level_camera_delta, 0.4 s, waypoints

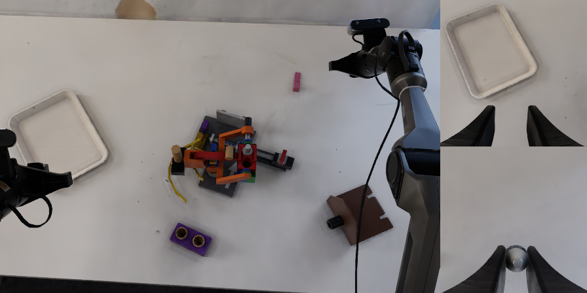R 311 796 586, -5 87 50, 100 2 7, 16. L -326 625 250, -6 80 59, 100 1 10, 27. Camera 873, -2 90 43, 100 2 0

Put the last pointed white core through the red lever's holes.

R401449450490524550484 L592499511488503447498
